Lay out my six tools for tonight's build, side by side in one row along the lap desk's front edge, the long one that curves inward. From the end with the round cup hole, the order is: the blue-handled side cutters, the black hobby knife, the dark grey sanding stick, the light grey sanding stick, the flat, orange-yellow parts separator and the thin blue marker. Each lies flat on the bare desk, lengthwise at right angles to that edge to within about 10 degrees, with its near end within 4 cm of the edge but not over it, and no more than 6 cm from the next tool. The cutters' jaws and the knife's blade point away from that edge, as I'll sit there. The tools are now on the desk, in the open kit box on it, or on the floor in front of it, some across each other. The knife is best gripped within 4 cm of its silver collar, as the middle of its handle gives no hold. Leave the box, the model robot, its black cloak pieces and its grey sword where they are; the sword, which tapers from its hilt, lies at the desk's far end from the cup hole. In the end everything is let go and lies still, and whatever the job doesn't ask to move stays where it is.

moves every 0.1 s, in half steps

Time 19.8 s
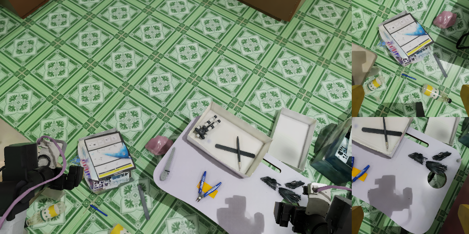C565 R586690267506587550599500486095 L413693298506589546599501486094

R481516507496490500495 L498530494498492500495
R465534513490480501495 L495558488496482500495
R452546519488474501494 L493574481496476500494
R450548520486470501494 L491566485502472500494
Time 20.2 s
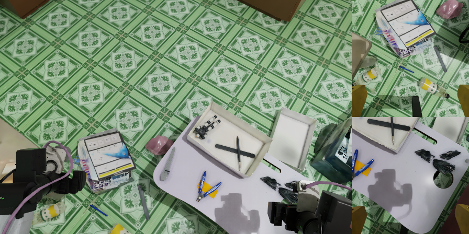C565 R581695269502589546600501495087 L413705294504592539600499493088

R452546522488470499494 L490562493508470501494
R450544522488470499494 L488564495508468501494
R463534517490476499494 L492544501508474503494
R463534515490476497494 L492544503508474503494
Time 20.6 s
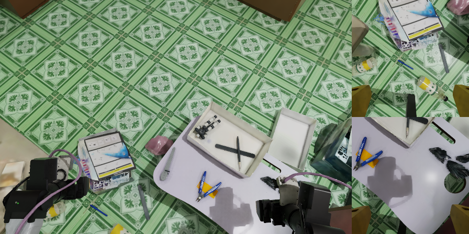C565 R574701272496592540600501509078 L412717290498593536600500505079

R461538515490474497495 L490550501508472501494
R451546516488470497500 L489568491506468500494
R463538513490476497500 L490550495506474500494
R465538515490476497500 L490548499508474501494
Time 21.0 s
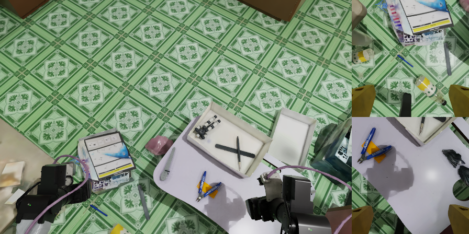C565 R568707275492594534598501521075 L411728287494594533598500517071

R463538515488474495500 L490550499508472501494
R453546517486470495500 L489568491506470500494
R463540511488474495500 L490550495506474500494
R465540511488476495500 L490550499506474500494
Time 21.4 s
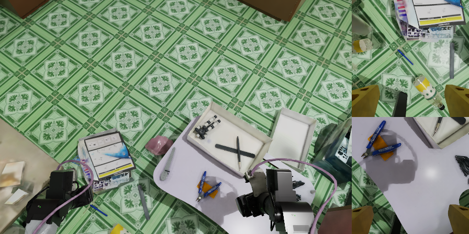C565 R561713278489595528594501533075 L410740284490595530596500529063

R463538511488474495500 L490552501508472501494
R453546515486470493500 L491570491506470500494
R463538509488474495500 L490554493504474500494
R463536509490474493500 L490552499506474500494
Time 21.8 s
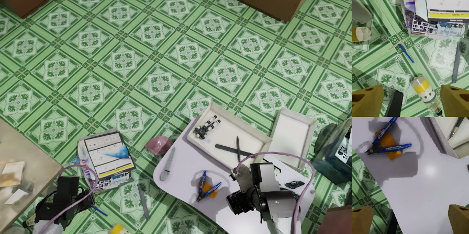C565 R555720280488597521589501545075 L409751281488596527591500541054

R463538511490474493500 L490556505508472501494
R453546513486470493500 L490578497502470500494
R463538509488474493500 L490562499502474500494
R465534511490474493500 L491558507504474500494
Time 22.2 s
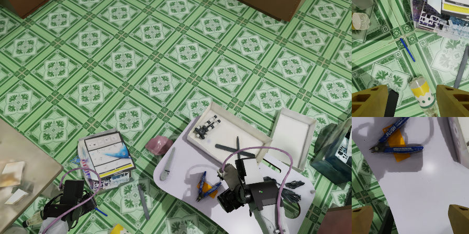C565 R549727282489598513583502556075 L408763278486596522586501551046

R463528513493474491500 L491560511508472501494
R454534519491470491500 L490578505504470500494
R463530515492474493500 L492562505504476500494
R465530513493474491500 L491560513506474500494
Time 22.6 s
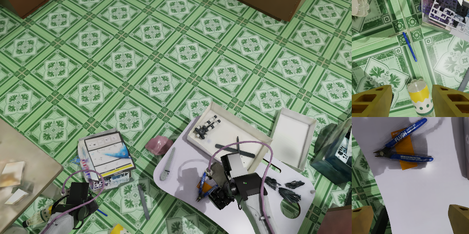C565 R542733285491599509575501566075 L408775276484597518579502561038

R465528513493474491500 L491562519510472501495
R457534517491470489500 L489578513506470500500
R463530511491474491500 L489562511506474500500
R465532509491474491500 L489560519508474501500
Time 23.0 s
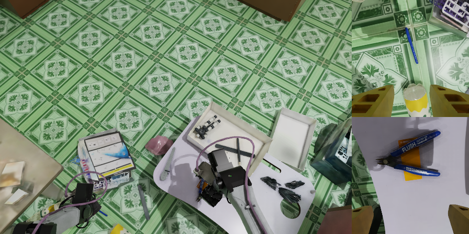C565 R536739288494600504566500575075 L407787275484598513572503570035

R465532509491472489500 L490564523510472501500
R459536513491470489500 L489578515506470500500
R465532507491474489500 L487562511506474500500
R482518501493466491500 L487550517510476501500
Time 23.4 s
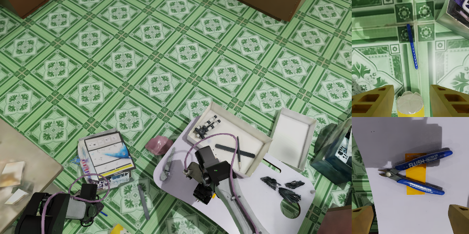C565 R530744291498600501556500583075 L407798275483598510563503577035

R496504496494460494500 L488542523510478501500
R502496494496458496500 L489542517506480500500
R501498492494460498500 L491536515506482500500
R501498490494464498500 L491528513506484500500
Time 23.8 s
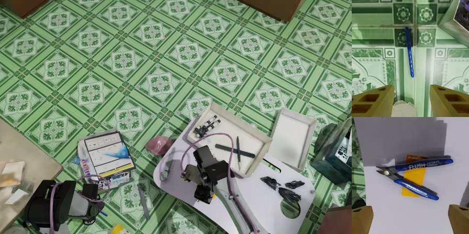C565 R530745292499600502541499591075 L406805277483598511557501582035

R501498490494468498500 L491524509504486500500
R501498490494472498500 L492522505502488500500
R501500490494474498500 L492520501500488500500
R501498490494476498500 L494520500498490500500
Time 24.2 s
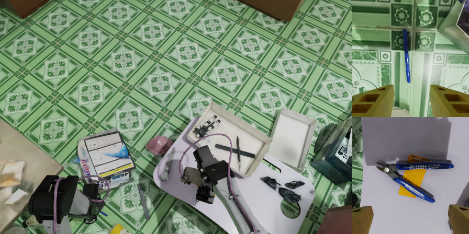C565 R530745292499600502531499595075 L406808278483598512554499584035

R501498490494478498500 L494522498498490500500
R501498490494482498500 L494518496498492500500
R501498490494446498500 L494512494498492502500
R501498490494408498500 L494506494498494502500
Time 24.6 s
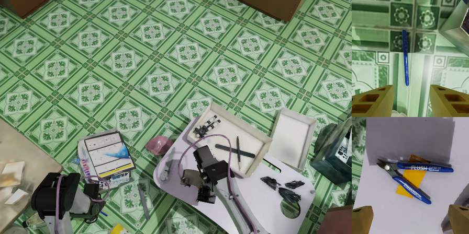C565 R530745292499600501515499599075 L406810278483598512551499586035

R501498490494378496500 L496504494
R501498490494362496500 L495504492
R501498490494356496500 L495506490
R501498490494352496500 L495504490
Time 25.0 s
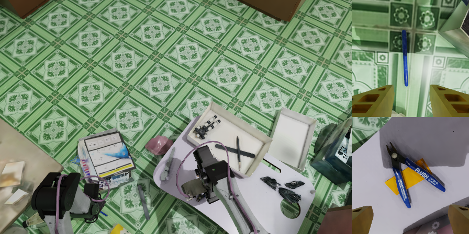C565 R530745292500600501454499589075 L406810278483598511550499586035

R501498490494390496500 L497504492
R501498490494430498500 L496500496
R501498490494462498500 L496500496
R501498488494480498500 L496500496
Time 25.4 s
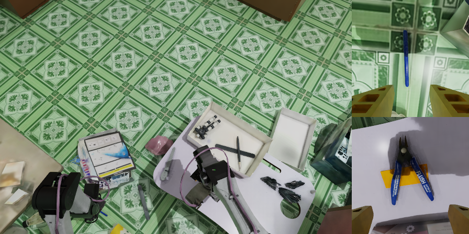C565 R530745293500600502427499568075 L406811278482598511550499587035

R501498488492488497500
R501500486492492497500
R501500486492496497500
R503504484492498497500
